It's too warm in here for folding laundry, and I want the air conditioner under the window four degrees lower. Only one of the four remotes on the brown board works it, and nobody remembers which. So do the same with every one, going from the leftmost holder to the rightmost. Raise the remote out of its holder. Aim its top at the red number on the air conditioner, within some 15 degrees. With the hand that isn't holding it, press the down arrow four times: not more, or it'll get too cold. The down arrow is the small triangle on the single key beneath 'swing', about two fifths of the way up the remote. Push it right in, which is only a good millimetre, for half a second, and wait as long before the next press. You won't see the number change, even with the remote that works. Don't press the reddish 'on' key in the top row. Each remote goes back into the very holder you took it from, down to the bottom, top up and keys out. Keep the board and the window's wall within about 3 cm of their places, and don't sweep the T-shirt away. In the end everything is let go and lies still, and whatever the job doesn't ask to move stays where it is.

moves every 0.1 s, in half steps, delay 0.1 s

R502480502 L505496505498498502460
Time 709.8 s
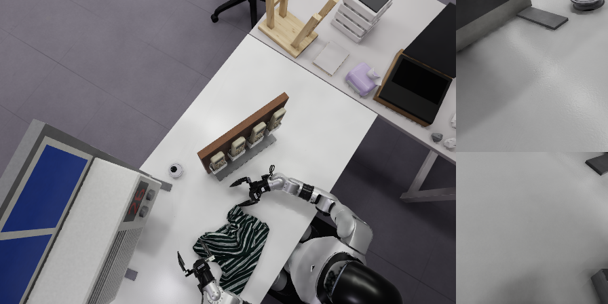C577 R502760265409529472462462584078e586741259 L460746222446522581584522549078e527739163

R503460506 L510492510497498505460
R503432507496510503500 L517488515495496507460
R501418508491522504500 L521486516494496509460
R501440504493520503500 L516490511495496507467
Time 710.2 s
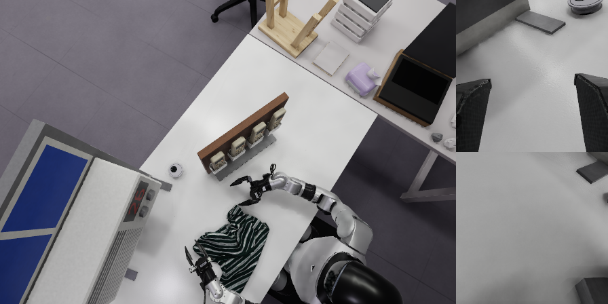C577 R502753265408528474464462585078e587741260 L463744224445522581583524550025e528739163

R496446513491526506500 L517486515495496507484
R491448518487534507500 L519484517496494509500
R492458514489528506500 L517488513495496507500
R493464518491528504500 L517488513495496507500
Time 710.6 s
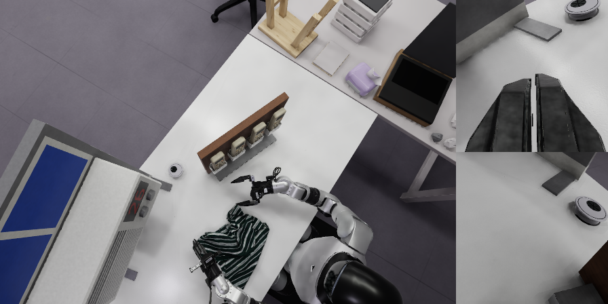C577 R501744267404524487479467592078e587742258 L466742226443521579581528551000e530740163

R492466520491530506500 L517490513493494507500
R491468518491528506500 L517488513495494507500
R494472520493526503500 L516490509495496507500
R494476520494524503500 L514492508495496507500
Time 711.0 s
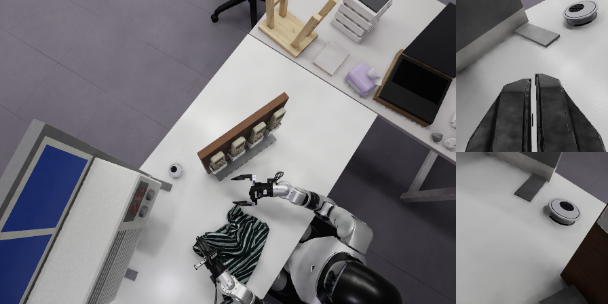C577 R499738269402521501495473596078e585743255 L469740229440521577579532552000e531741164

R493478516494522503500 L512494508495496505500
R494484513496520503500 L511494506497496505500
R498488509498514502500 L507496503
R498488509498512502500 L507494505
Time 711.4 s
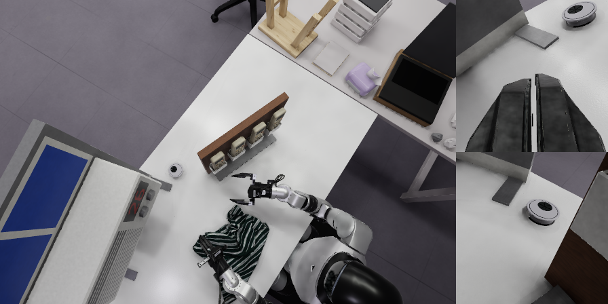C577 R498735271403520512507476597078e581743253 L471739230439521576577534553000e532742165

R495486507496514503500 L507494505497498505500
R494484509494516503500 L509494506497498505500
R495488507496512503500 L507494503497498505500
R499494504500506500500 L502496502
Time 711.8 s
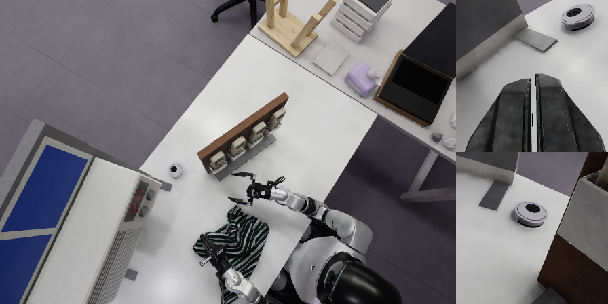C577 R497733272404519519515479597078e579744251 L472738231438521576577536553000e532742165

hold
R498496500
R498496500
R498496500
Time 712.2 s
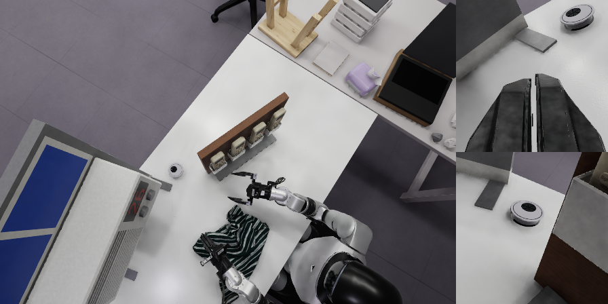C577 R497733273404519520516479596078e578744251 L473738231438521575576537553000e532742165

hold
hold
hold
hold
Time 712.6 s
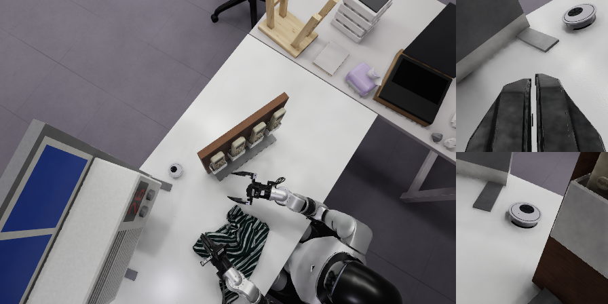C577 R497733273404519521517479596078e578743252 L472738231437521575576537553000e532742165

Re513492524
Re524482550
R499502492e531470567
R498502488494498501500e529464566
R499504492e527454568
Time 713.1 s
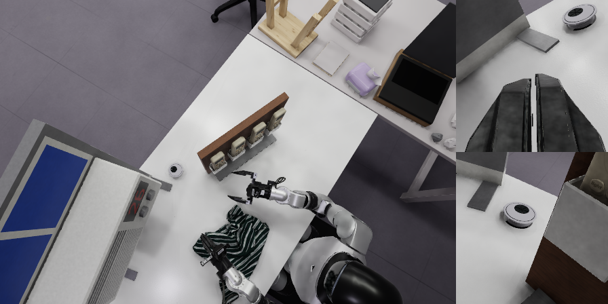C577 R497732273404518522517477596078e581740259 L472738231437521575576537553000e532742165

R502504500e527446570
R506506509e525436569
R507508513497506496500e520428565
R507510517497506496500e516436552
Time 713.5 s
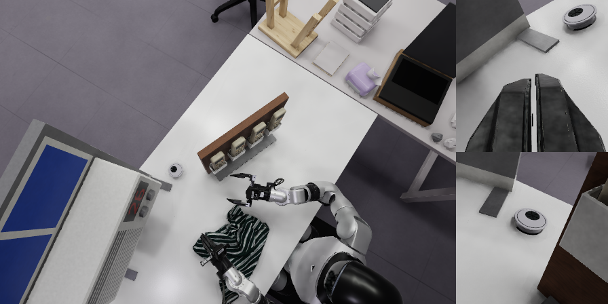C577 R496732271403517518514477596078e584733269 L472738231437521575576537553000e532742165

R510510519495508497500
R510506521498508498500
R506498521500508500500
R503498516
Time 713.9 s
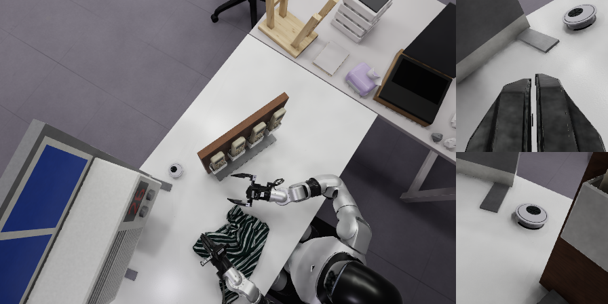C577 R497733272404518519515479597078e586728273 L472738231437521575576537553000e532742165

R502498510
R501498506
hold
hold
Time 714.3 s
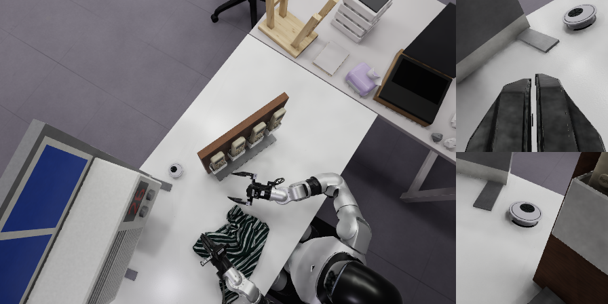C577 R497733273404518521517479596078e586726274 L472738231437521575576537553000e532742165

hold
hold
R497490507498512500500 L507496505498498502500
R492480512493522503500 L514492510496496503500
R489468516489532506500 L521486516495494505500
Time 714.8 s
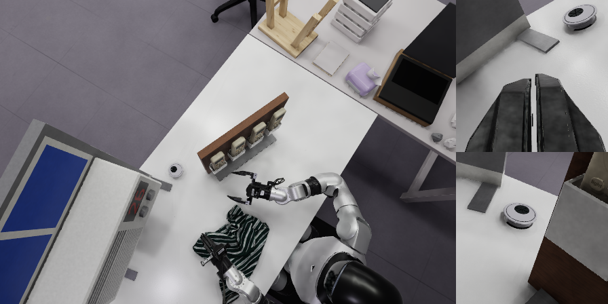C577 R497732274405518525521479596078e585727274 L473737231437521575575538554000e532742166

R490458520485538509500 L526484520493494507500
R492454522485542507500 L528482519494494509500
R494458522487540505500 L528484517493494507500
R497474519490530502500 L521490512495494505500
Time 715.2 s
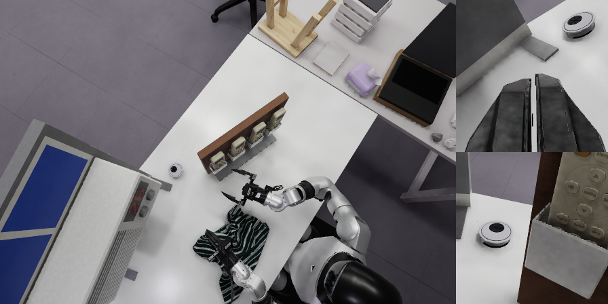C577 R494724276411516544542489590078e576728271 L477734235433520572572543555000e532742168

R499480518492526501500 L516494509495496505500
R501480516492524501500 L514496508495496505500
R498478511492522501500 L514494510495496505500
R500484510492518501500 L512494508
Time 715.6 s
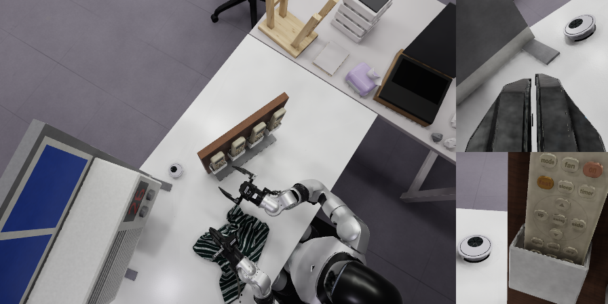C577 R493719279419517557557494582078e569728269 L480732236431519570569547555000e531742171

R499490506496512501500 L509498504
R499490504496510501500 L507500503
R498488502496512501500 L507498503498498502500
R498486502494514501500 L509496504
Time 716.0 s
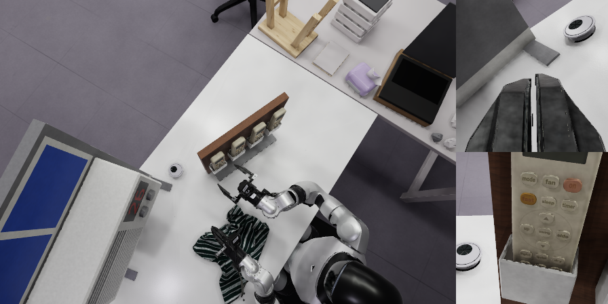C577 R493717281424518563564497577078e566727267 L481731237430520569568548555000e531742172

R499486504494512501500 L509496504496498503500
R498492502496508501500 L505498503
hold
hold
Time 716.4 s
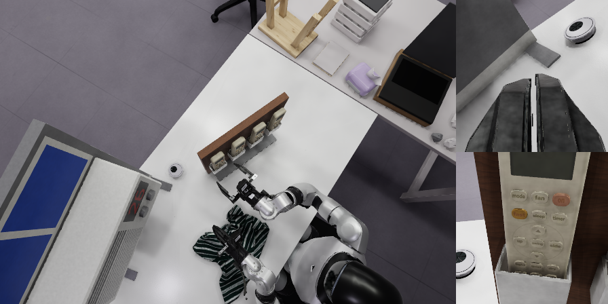C577 R493715282429519568569499572078e563726266 L483730238429519568567550555000e531742173

hold
R499498496
hold
hold
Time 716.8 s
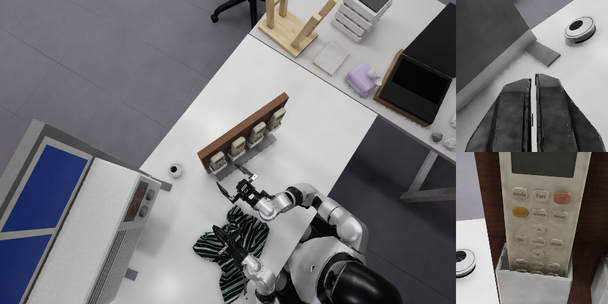C577 R493715281429519568569499572078e562726266 L483730238429520568566550555000e531742173

hold
R490498520500506500491
R481496538500512500491
R480498543500514500494
R483502538500514498500
R484502532500512498500
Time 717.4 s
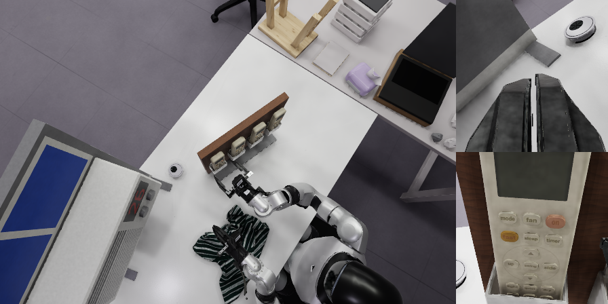C577 R490715287434520572573499568069e560723265 L483730238429520568566550555000e531742173

R483500530500512500500
R487500527500510500500
R488500523500508500500
R491498516
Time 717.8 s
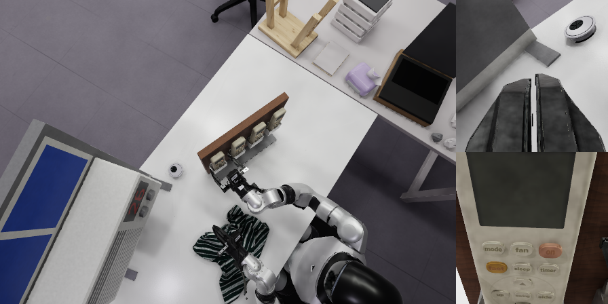C577 R488715291438520575577499564069e558721265 L483731238429520568566550555000e531742173

R490498514500506500500
R490496514
R491496516500506500500
R494498513
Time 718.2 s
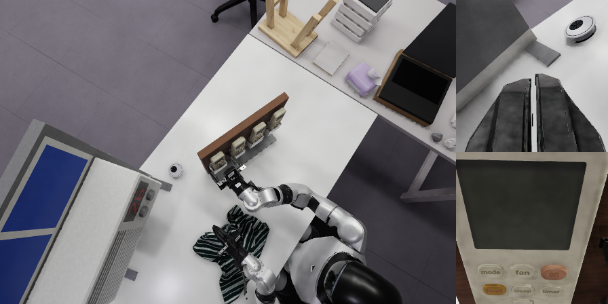C577 R486715293440521577579499562069e556720264 L483731238429520568566550555000e531742173

R498498509502504502460
R499498504502502502460
R498496500502500502460
R498498500502500500460
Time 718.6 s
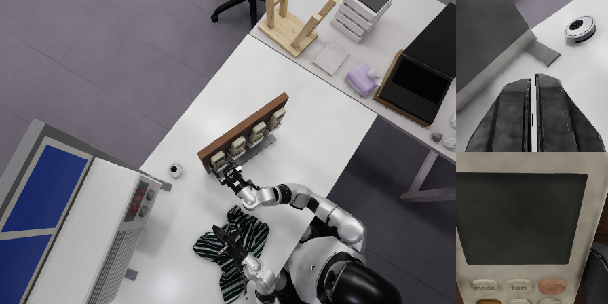C577 R486715294441521578580499560047e555719264 L483731238429520568566550555000e531742173

R498498500502500500460
R500498500502500500460
hold
hold
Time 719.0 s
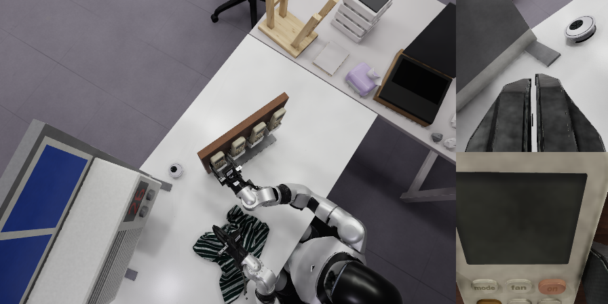C577 R485715294441521578580499560047e555718264 L483731238429520568566550555000e531742173

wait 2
R502474500 L503500504
R504450497 L503500506
R503428495 L503498507
R504422497 L504496509498498502500
R504444499 L503498507
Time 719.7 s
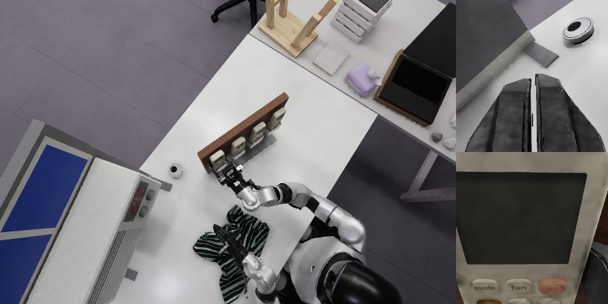C577 R485705293441519578580498561047e553714264 L483730239429520568566550555000e531742174

R511464494 L506498509
R515474485 L506498509
R502478467494492491490 L507498513498498500500
R483490454491484483490 L507498513496498501500
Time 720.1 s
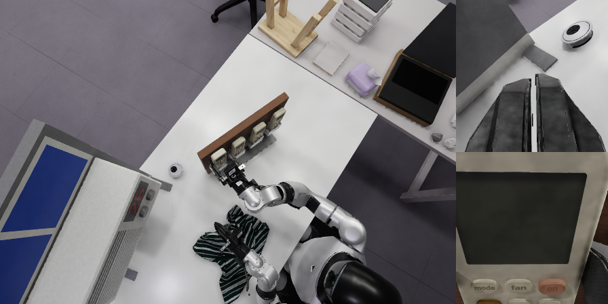C577 R487696291441520578580497561047e551708264 L484730241428519567566551556000e530742177

R465516444485476474490 L507498513496498503500
R458536441484474466490 L507500513496498503500
R458552439484472466490 L507500513496498503500
R460558438484472466490 L506498511494498503500
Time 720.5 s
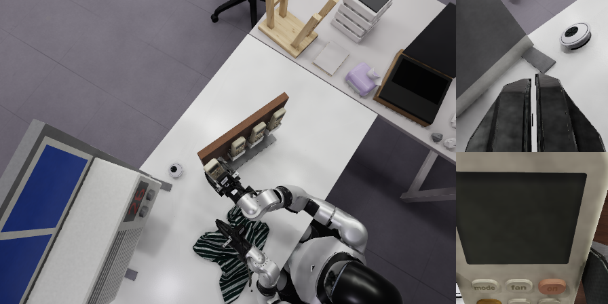C577 R482698282436533569571491570047e547704261 L485729243427520566565553555000e530742179

R471548455487480476490 L503498507
R477548451489480476490 L503498507
R478552447489478474490 L504498509496498501500
R480548447489480476490 L504498509
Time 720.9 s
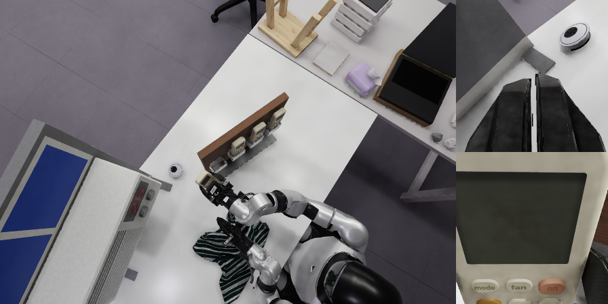C577 R476708273433549556558486581047e545700256 L486729245427520565564555555000e529741182

R484552448489480476490 L505498507
R488554445487478474490 L505500507496500503500
R490546449490480478490 L505496507
R497542454490482479490 L503498507
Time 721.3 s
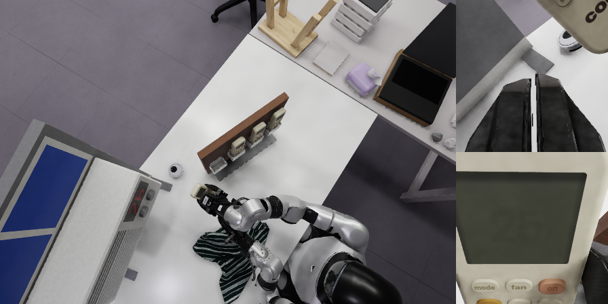C577 R474715265435560546547485587047e543698253 L487728246426521565563556554000e529740184

R500538459490484481490 L503498506498498500500
R502532459490486481490 L503498506
R502528465493488485490 L503496504496498503500
R502522477494492489490 L502498502
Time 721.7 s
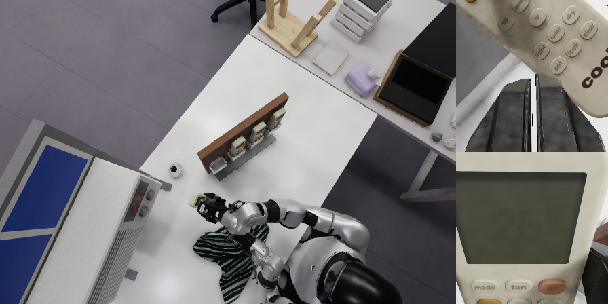C577 R474720258438569537538485591047e542696250 L488728247426521564563557553000e529740185

R503516481496492491490 L502498502
R503510483497494493490 L502500502
R505512481497494493490
R505512483497494493490 L503498504
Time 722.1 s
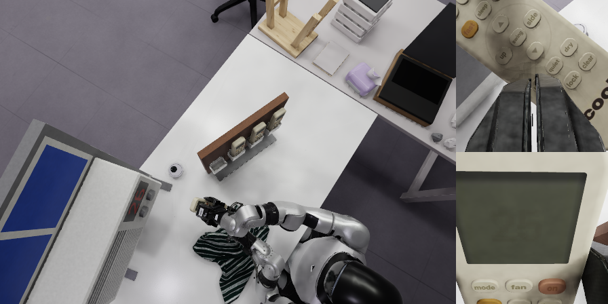C577 R474723255440573533533486593047e542694248 L488728248426521563562558553000e529740186

R505510481497492493490 Le512504508
R505512481497492493490 L503500504e512504508
R504508487497496494490
R500504492
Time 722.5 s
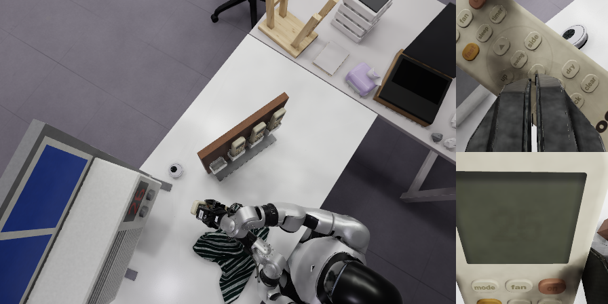C577 R475725253441575530530486594047e541694247 L488728248425521563561558553000e530740187

R501500496
R499502496
hold
hold
